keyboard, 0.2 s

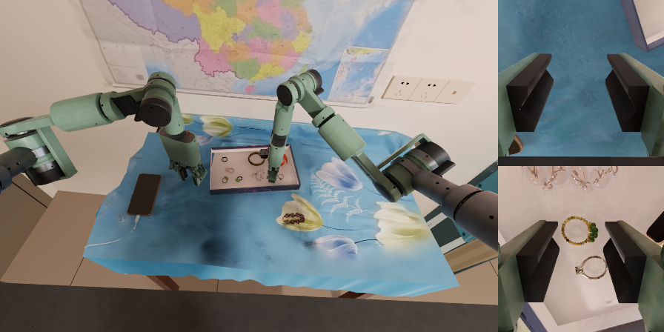R 99 668 485, 0 100 2, 27 -2 96, 30. L -171 617 427, 0 100 0, 93 0 -38, 37. Base. Head 0 52. Camera 690, 2 79 61, 100 -2 0

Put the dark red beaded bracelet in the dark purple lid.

R> a2 s2 z2
